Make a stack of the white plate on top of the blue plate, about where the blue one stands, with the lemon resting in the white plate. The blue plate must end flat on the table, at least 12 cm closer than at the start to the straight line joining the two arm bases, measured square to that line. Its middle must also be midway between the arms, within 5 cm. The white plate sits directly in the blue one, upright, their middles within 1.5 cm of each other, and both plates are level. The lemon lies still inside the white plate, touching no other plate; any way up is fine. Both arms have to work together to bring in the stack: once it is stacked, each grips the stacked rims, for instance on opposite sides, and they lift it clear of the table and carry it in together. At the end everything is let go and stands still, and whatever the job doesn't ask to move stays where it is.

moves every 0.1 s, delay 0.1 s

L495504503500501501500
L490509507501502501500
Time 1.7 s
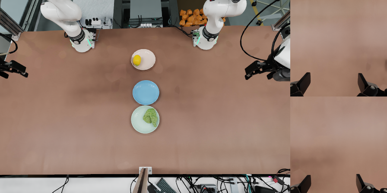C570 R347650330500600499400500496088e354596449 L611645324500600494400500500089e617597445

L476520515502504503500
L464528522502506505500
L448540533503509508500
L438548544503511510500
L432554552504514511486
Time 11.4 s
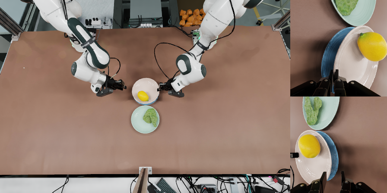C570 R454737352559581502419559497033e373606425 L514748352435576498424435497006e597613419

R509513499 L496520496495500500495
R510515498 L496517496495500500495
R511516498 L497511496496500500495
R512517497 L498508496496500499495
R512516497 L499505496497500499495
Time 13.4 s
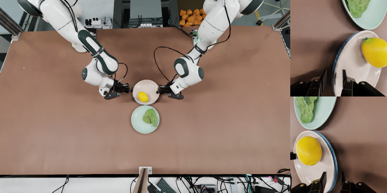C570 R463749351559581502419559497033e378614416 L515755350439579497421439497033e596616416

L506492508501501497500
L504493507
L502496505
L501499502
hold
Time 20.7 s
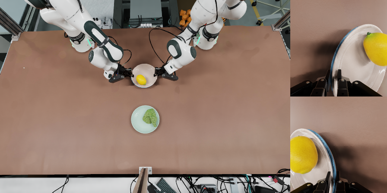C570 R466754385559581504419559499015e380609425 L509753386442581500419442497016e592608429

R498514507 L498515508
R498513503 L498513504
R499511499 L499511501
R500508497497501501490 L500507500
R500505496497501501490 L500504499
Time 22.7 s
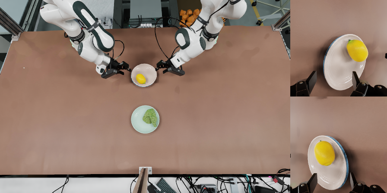C570 R458735384561579501421561496074e372599444 L516734385440580496420440498076e601598448

R479489511502500503508 L520492515502501498506
R483497509502500502500 L517499512503501498500
R485499507503501502500 L514502510503501498500
R486498505503501502500 L513501508503501498500
R487498505502501502500 L512500508503501498500
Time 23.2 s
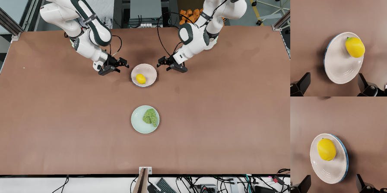C570 R455731386560580501420560496088e370597452 L519730387440580496420440498089e604596456

R489496504 L511499507
R492495504 L508497505
R495495503 L505497504
R498496502 L501497503
L500498502
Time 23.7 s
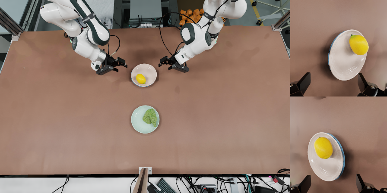C570 R452730386559581501419559498088e369596454 L522730389441581499419441497089e605596457

hold
R502502500
R502503500 L499501498
R502503499 L499501498
R502503499 L499501498
R501502499 L498501499
R501502499 L498501499
R501502499 L498501499
R501502499 L498501499
R501502499 L498501499
R501502499 L498501499
R501502498 L498501499
R501502498 L498501499
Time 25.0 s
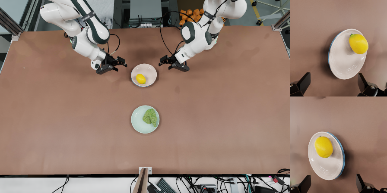C570 R452730387559581501419559498088e369596456 L522730389441581498419441497089e605596459

R502501498 L498501499
R502500497 L498502499
R502499497 L499502499
R502499497 L499502499
R501499498
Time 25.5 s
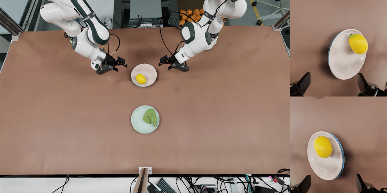C570 R452730387558581502419558498088e369596455 L522730389441581499419441497089e605596459

hold
hold
hold
hold
hold
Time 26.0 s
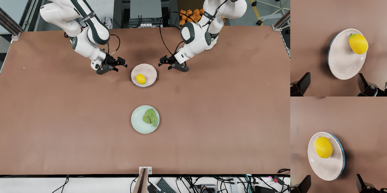C570 R452730387559581501419559498088e369596455 L522730389441581499419441497089e605596458

done
